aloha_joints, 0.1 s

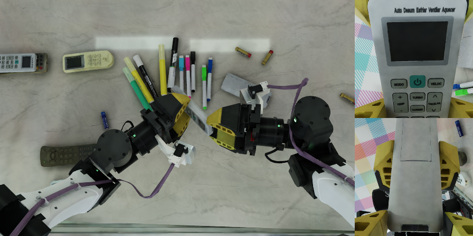R joints 18 87 29 40 -64 91, 268 -64 167, 13 98 -14, -31 -10 -95, 44. L joints -41 100 30 64 11 74, 315 -9 146, 61 -78 -12, -31 -9 -94, 44. Camera 151 -1 847, 20 1 -98, 0 -100 -1
[-0.716, 1.742, 0.517, 1.109, 0.192, 1.296, 0.48, 0.311, 1.513, 0.508, 0.696, -1.125, 1.594, 0.47]

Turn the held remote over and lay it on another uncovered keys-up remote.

[-0.716, 1.743, 0.517, 1.110, 0.192, 1.296, 0.38, 0.311, 1.513, 0.508, 0.696, -1.125, 1.593, 0.39]
